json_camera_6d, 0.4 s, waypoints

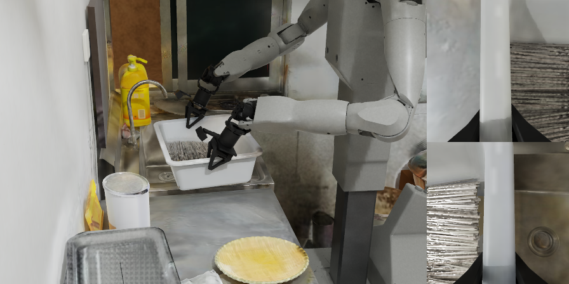R -98 -67 2241, -47 88 7, -22 -19 96, 24. L -10 74 1886, -53 77 35, -21 -52 83, 23. Base. Camera 910, 0 -93 -37
{"right": {"position": [-0.098, -0.067, 2.241], "rotation": [-0.857, -0.430, -0.284, -0.220, -0.193, 0.956], "gripper": 0.024}, "left": {"position": [-0.010, 0.074, 1.886], "rotation": [-0.822, -0.361, -0.439, -0.213, -0.521, 0.827], "gripper": 0.023}, "base": [0.000, 0.000, 0.000]}

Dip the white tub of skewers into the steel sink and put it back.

{"right": {"position": [-0.138, -0.012, 2.109], "rotation": [-0.830, -0.376, -0.412, -0.376, -0.169, 0.911], "gripper": 0.000}, "left": {"position": [0.012, 0.118, 1.772], "rotation": [-0.765, -0.313, -0.563, -0.370, -0.501, 0.782], "gripper": 0.000}, "base": [0.000, 0.000, -0.001]}
